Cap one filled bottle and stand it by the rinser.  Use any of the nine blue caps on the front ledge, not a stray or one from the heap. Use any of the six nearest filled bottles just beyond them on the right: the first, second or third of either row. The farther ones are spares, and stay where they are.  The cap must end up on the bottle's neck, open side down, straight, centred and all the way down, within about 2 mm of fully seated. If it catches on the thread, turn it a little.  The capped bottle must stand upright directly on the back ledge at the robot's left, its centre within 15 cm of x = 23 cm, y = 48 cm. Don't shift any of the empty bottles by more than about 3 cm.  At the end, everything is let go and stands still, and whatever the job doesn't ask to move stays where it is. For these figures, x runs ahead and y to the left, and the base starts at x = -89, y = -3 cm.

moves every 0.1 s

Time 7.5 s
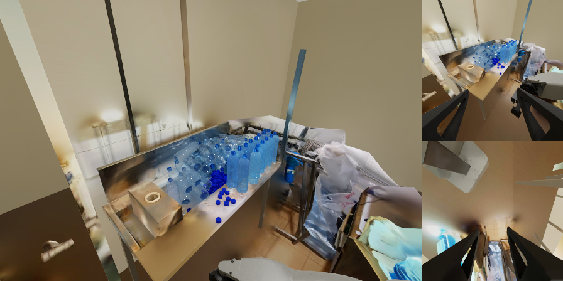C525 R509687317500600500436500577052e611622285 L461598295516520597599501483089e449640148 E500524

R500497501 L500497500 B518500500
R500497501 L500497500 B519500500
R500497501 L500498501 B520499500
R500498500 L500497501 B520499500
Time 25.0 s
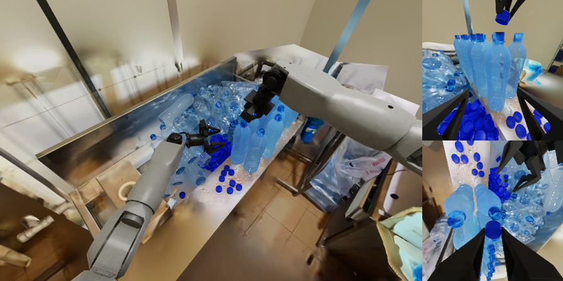C548 R540618393483595527424470558031e623578300 L513648394598509520520501402089e441633276 E500549

R498490499 L501496501
R498490499 L501497500
R499492500 L501497500
R500494500 L501497500
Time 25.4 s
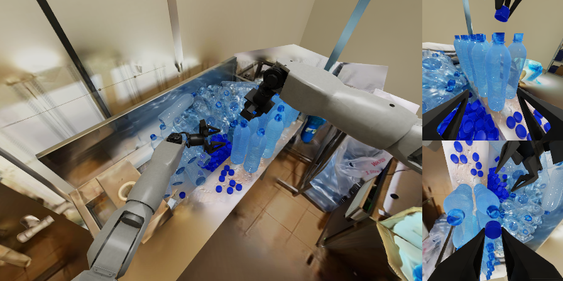C548 R539616393482595527425469558031e623577300 L513648394598509520520501402089e441633277 E500549

R500497500 L501497500
R500498500 L501497500
R500498499 L501497500
R500498499 L501498500
R500498500 L500498500
R500498500 L500497500
L500497500
R500498500 L500498500
hold
R500498500
R501498500 L500498500
R499500499 L515498499500502500500
R497503497 L530499498500504500500
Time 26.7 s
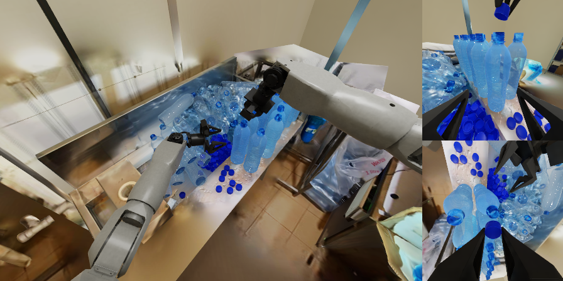C548 R539615393482595527425469558031e623577300 L516648394598509519519501402089e442633277 E500549

R497504497 L530498498500504500500
R498504497 L530495499500503499500
R498504498 L524496502
R498505497 L521499503
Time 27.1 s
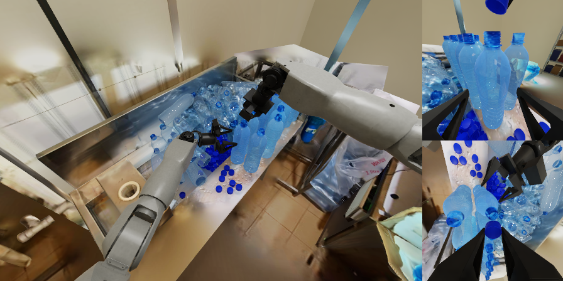C548 R538616393482594528425469558031e623578300 L527648393599509515515501401089e449632280 E500549

R499505497 L512499502
R499505498 L511498501
R499504498 L511498502
R499503498 L511499502
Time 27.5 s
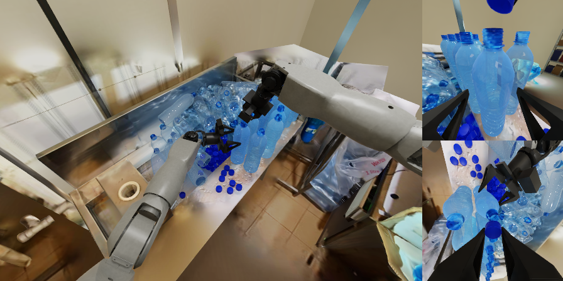C548 R538617392482594527425469558031e623578300 L532648394599509515515501401089e452631281 E500549

R499503498 L511498502
R499503499 L509498501
R500503499 L507498502
R499503499 L507498502
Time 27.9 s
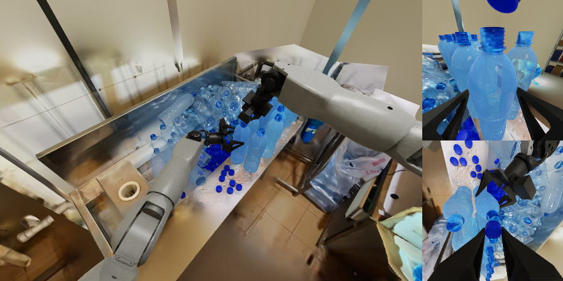C548 R537618392482594527425469558031e623578300 L535648394599509515515501401089e454631282 E500549

R499503498 L507498502
R499503498 L505498501500501500460
R499502499 L502498500500501500460
L500498501500500500460
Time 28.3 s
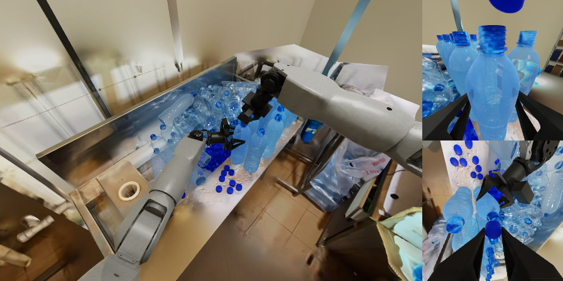C548 R537618391482594527424469558031e623579300 L537648395599509514514501401072e455630283 E500549

L500498501500499500460
L500498500500499500460
L499499500500500500460
hold
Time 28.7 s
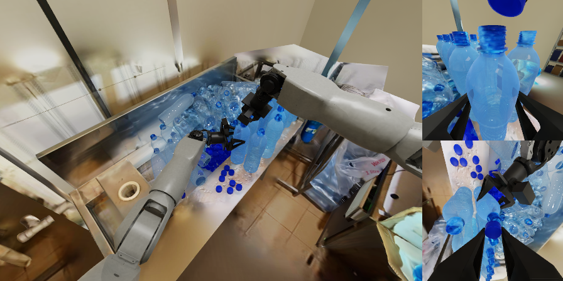C548 R537619391482594527424469558031e623579299 L537648395599508514514501401072e455630283 E500549

R500498500 L499498501
R500498500 L500498500
R500497500 L500498500
R500497500 L500498500
R500498500 L500498500
R500498500 L500498500
R500497500 L500498500
R500498500 L500498501
R500498500
R500498500 L500498500
R500497500 L500498500
R500498500 L500498500
R499502501 L500498500
R498505502
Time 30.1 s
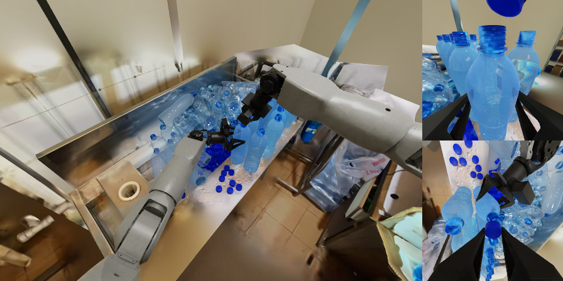C548 R537619391482594528424469557031e622579300 L537648395599508514514501401072e455630283 E500549

R497508501 L500498501
R497510501
R498507502499503501490 L500498500
R498504503499507502490 L500498500
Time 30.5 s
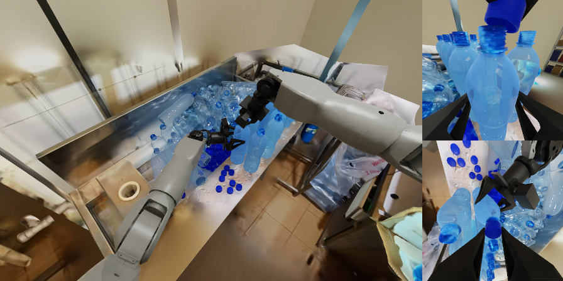C548 R535623392482594528426469559031e621581300 L537648395599508514514501401072e455630283 E500549

R497502503498509503490 L500498500
R497503503498509503490
R497503502496510503490 L500498500
R496502502495511503490 L500498500
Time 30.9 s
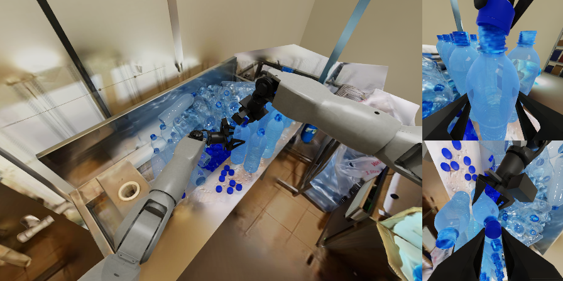C548 R535624394483595528437468570031e619582301 L537648395599508514514501401072e455630283 E500549

R494501502495511502490 L500498500
R494501502496511502490 L500498500
R494501502494512501490 L500498500
R494501501492513500490 L500498499
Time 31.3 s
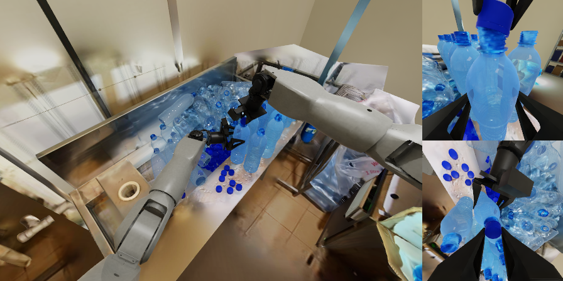C548 R535624394487597523451474583030e615582303 L537648395599508514514501401072e455630283 E500549

R495502501491514499490 L500497499
R495502501491514499490 L500498499
R495504501491512498490 L501498499
R496505501490511496490 L501497499
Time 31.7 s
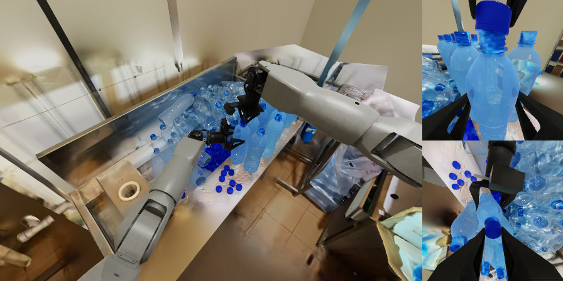C548 R535624395493599512467487594030e609581307 L537648395599508514514501401072e455630283 E500549

R496505501489510494490 L501498499
R496504501490510494490e479480514 L501498499
R498502500494507497490e491480509 L500498500
R500501498498503500490 L500497500
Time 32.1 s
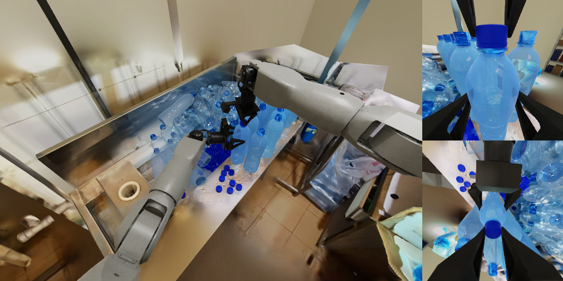C548 R535627395501600501478500598030e603576311 L537648395599509514514501401072e455630283 E500549

R501502499 L500498500
L500498500
Re502493501 L500498500
Re502493501 L500498500
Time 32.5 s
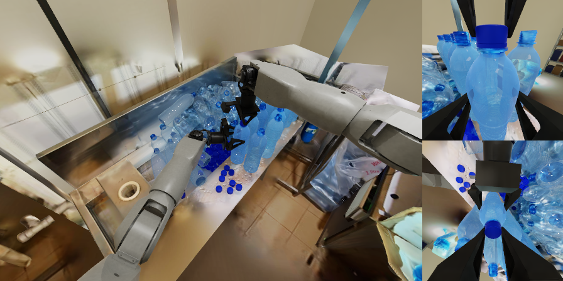C548 R535627395500600501479499598030e603575311 L537648395599509514514501401072e455630283 E500549

L500497500
L500498500
L500498500
L500498500
L500498500
L500498500
L500497500
L500497500
L500498500
hold
L500497500
R501500499500501499522 L500497500
R500500499500501499522 L500498500
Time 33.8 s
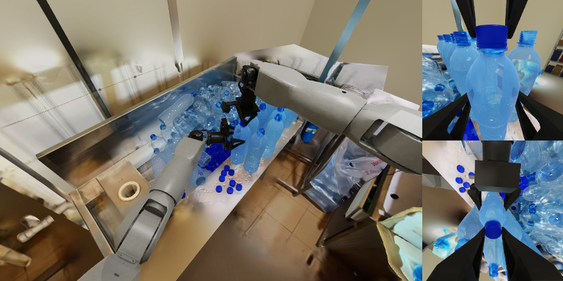C548 R535628395500600501479499598040e604574311 L537648395599509514514501401072e456630283 E500549

R500500499500500500519
R499493501 L500498500
R499490503 L500497500
R499492502 L500498500
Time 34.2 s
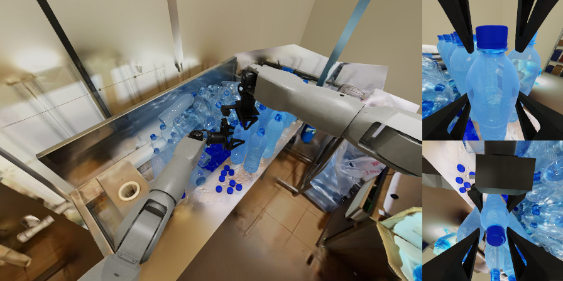C548 R535630394500600500480500598051e604575310 L537648395599509514514501401072e456630283 E500549

R500494501 L500498500
R501483501 L500498500
R500473501 L500497500
R500467502 L500497500
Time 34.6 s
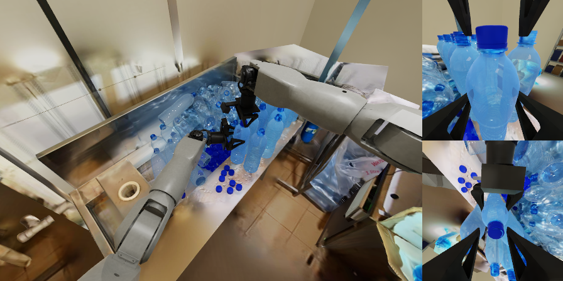C548 R535625394500600500479500598051e604573311 L537648395599509514514501401072e456630283 E500549

R500465503e504470505 L500498500
R501479501e504476503
R503488503 L499498500
R502494503 L500498500
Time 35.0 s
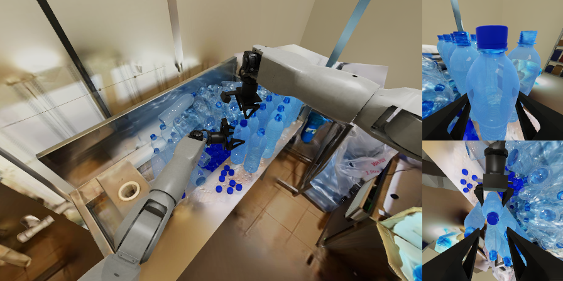C548 R534615394499600501479499598051e605566312 L537648395599509514514501401072e456630283 E500549

R502502499 L500498500
R502503499 L500498500
R502502499 L500498500
L500498500
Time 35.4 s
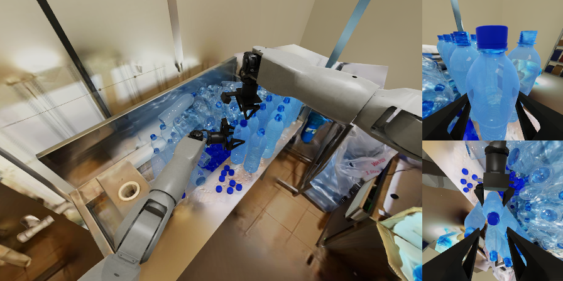C548 R534616394499600501479499598051e605566312 L537648395599509514514501401072e456630283 E500549

L500498500
L500498500
L500498500
L500498500
R500498500 L500498500
R500498500 L500498500
R500498500 L500497500
R500498500 L500498500
R514494497 L499486500
R528490493 L498474499
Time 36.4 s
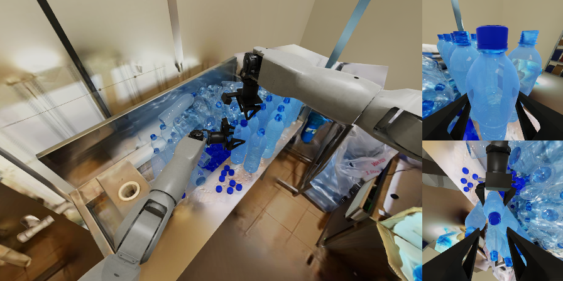C548 R536616393500600501478499598051e608565311 L537648395598511514515500401072e455630283 E500549

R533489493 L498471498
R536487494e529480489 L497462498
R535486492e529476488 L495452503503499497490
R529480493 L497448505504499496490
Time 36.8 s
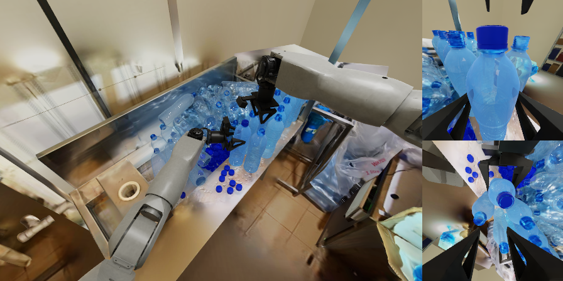C548 R550616389501600499480501598051e619562306 L536643392598514513514497401072e452632281 E500549

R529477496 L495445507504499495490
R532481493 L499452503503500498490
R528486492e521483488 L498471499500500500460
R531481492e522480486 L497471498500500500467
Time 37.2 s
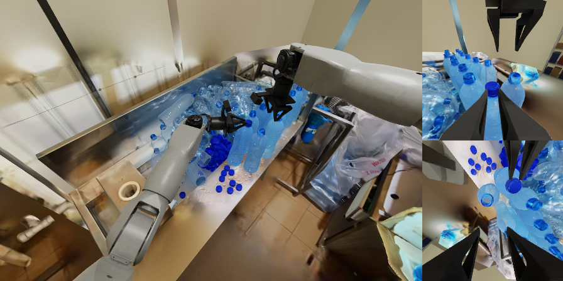C548 R562612386501600500480500598051e628558301 L537624393599509514514501401010e451630283 E500549

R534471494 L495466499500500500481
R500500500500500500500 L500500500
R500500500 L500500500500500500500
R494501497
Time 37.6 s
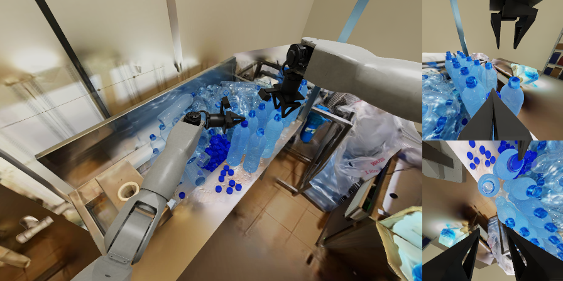C548 R566608386501600501480499598051e631555299 L536620394599509515514501401000e450630283 E500549

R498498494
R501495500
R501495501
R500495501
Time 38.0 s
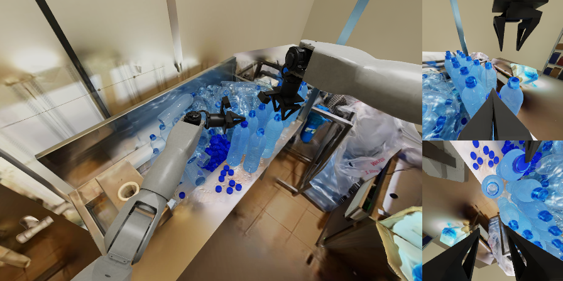C548 R566609384501600500479500598051e631555298 L536620393599509514514501401000e450630283 E500549

R499495501
R499495501
R500496500
R500497500
R500498500
R499498500 L495499498
R500498500 L490498497
R500498500 L486499497
R500498500 L483499498
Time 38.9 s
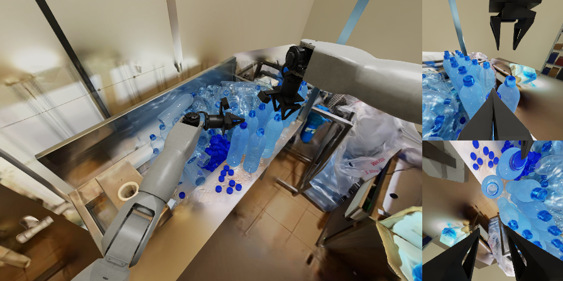C548 R566609384501600500479500598051e631555298 L534621391599509513513501401000e448631281 E500549

R500498500 L483499498
R500498500 L483498498
R500498500 L477500495500497500520
R500498500 L470501493500494500520
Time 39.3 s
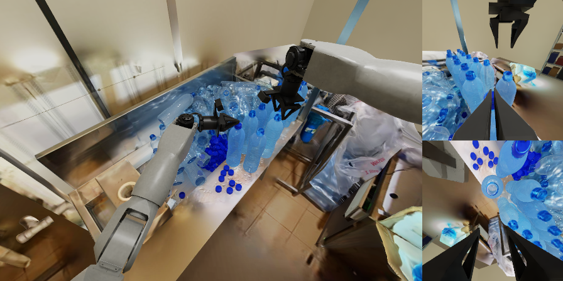C548 R566609384501600500479500598051e631555298 L527621389598509516516501401011e443632278 E500549

R500498500 L464506492500492499540
R500498500 L461511491500492500528
R500498500 L470519492500494500532
R500498500 L479526494500496500520
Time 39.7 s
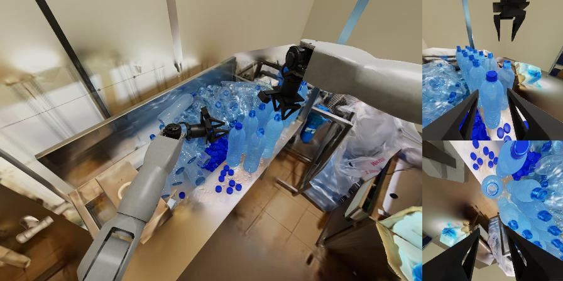C548 R566609384501600500479500598051e631555298 L515627386597509524524501403057e437637269 E500549

R500498500 L489529498500498500524
R500498500 L495530501500499500515
R500498500 L497525502500499500508
R500497500 L500511501
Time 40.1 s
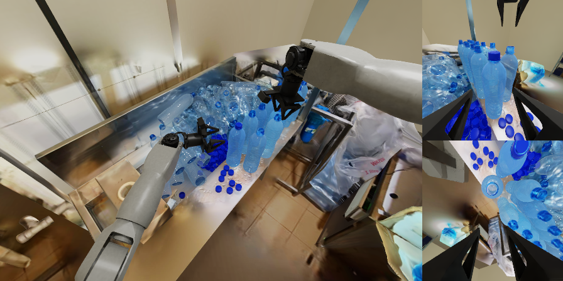C548 R566609384501600500479500598051e631555298 L511639386596510527527500404076e436639266 E500549

R500497500 L501509500501500499514
R500498500 L500509502501500499514
L501509502500500500508
R500498500 L500509501
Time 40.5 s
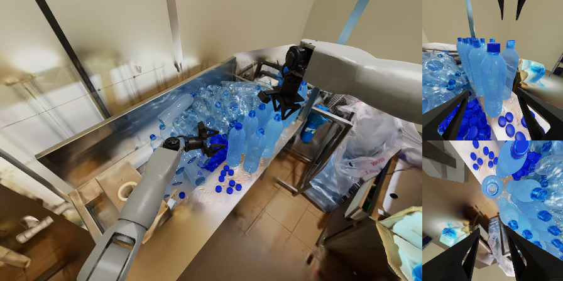C548 R566609384501600500479500598051e631555298 L512643386596510527527501404089e437639265 E500549

R500498500 L500505501
R500498500 L500504501
R500498500 L501504501
R500498500 L501504501
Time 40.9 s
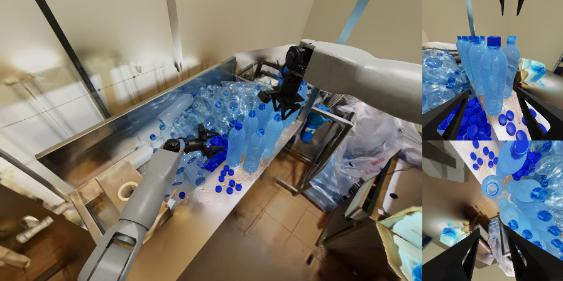C548 R566609384501600500479500598051e631555298 L512646386596510527527501404089e437640265 E500549

R500498500 L501504501
R500498500
R500498500 L500498501
R500498500 L500496501
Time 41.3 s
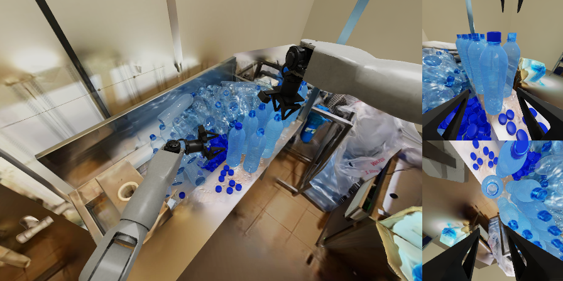C548 R566609384501600500479500598051e631555298 L512648386596510527527501404089e438640265 E500549

R500498500 L500496501
R500498500 L500496501
R500498500 L500497501
R500498500 L500497501
R500498500 L500497501
R500498500 L500498500
R500498500 L500498500
R500498500 L500497500
R500497500 L500497500
R500498500 L500498500
L500498500
R500498500 L500498500
R500497500 L515498503
R500498500 L528497506
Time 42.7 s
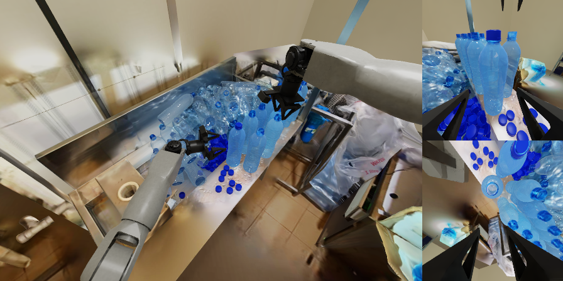C548 R566609384501600500479500598051e631555298 L514649387596510527527500404089e440640266 E500549

L526497505
L525493505
R500497500 L520495508
R500498500 L518496508
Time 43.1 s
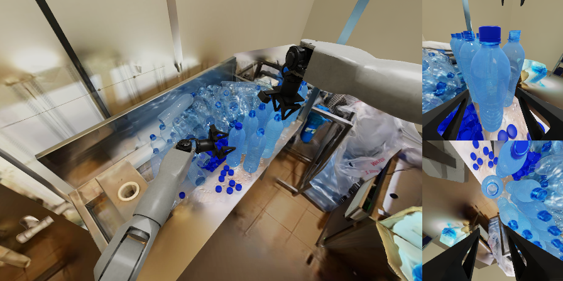C548 R566609384501600500479500598051e631555298 L524649388596510526526500404089e446639269 E500549

R500498500 L510496506
L511496503
R500498500 L510498504
R500498500 L510498504
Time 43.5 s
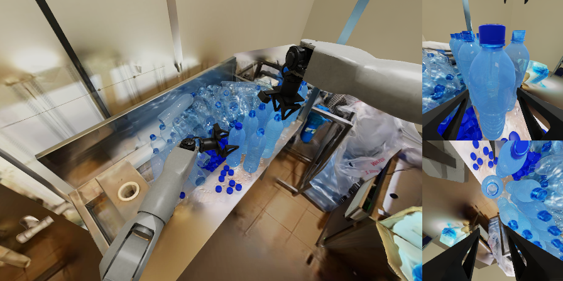C548 R566609384501600500479500598051e631555298 L528649390596510526526500404089e448639270 E500549

R500498500 L510497503
R500497500 L509496503
R500498500 L508497503
L507496504
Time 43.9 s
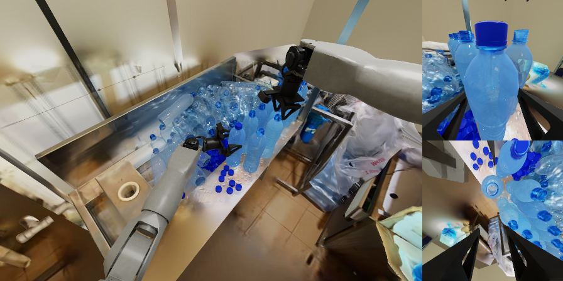C548 R566609384501600500479500598051e631555298 L531649390596509526526500404089e450638271 E500549

R500498500 L506496503
R500497500 L504497502501500500460
R500498500 L501497501501500500460
R500498500 L500498501500500500460
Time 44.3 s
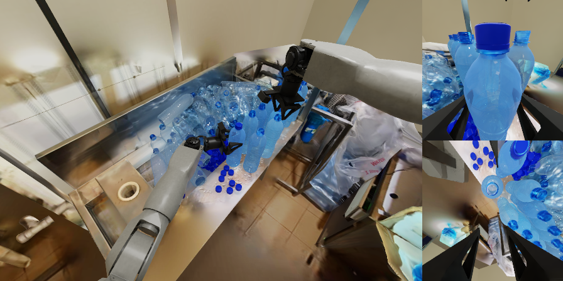C548 R566609384501600500479500598051e631555298 L532648391596509526526501404072e451638272 E500549

R500498500 L500498501500500500460
R500498500 L500499501500500500460
R500498500 L500498501500500500460
R500498500
